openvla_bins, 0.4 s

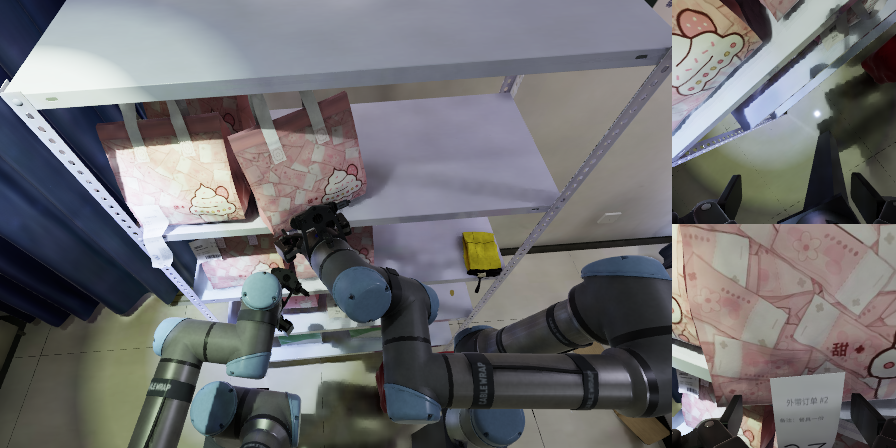R -71 0 802, -37 -35 86, 89 -40 22, 88. L -181 251 990, -13 40 91, 81 56 -14, 88. Camera 2126, -4 -55 -83

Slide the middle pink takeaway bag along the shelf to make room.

120 123 132 129 137 140 255 138 135 142 127 129 131 255
